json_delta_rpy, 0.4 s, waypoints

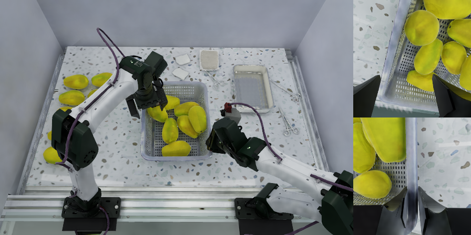R 222 -119 96, 65 26 -71, 2 -94 -33, 14. L 310 104 171, 26 4 -97, 37 -93 5, 78. Camera -159 7 962, 49 0 -87, 1 -100 0

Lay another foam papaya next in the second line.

{"right": {"position": {"x": 0.1, "y": 0.1, "z": 0.0}, "grip": 0.00}, "left": {"position": {"x": -37.8, "y": -60.9, "z": -48.4}, "rotation": {"roll": -1.4, "pitch": -3.7, "yaw": -23.0}, "grip": 0.92}}
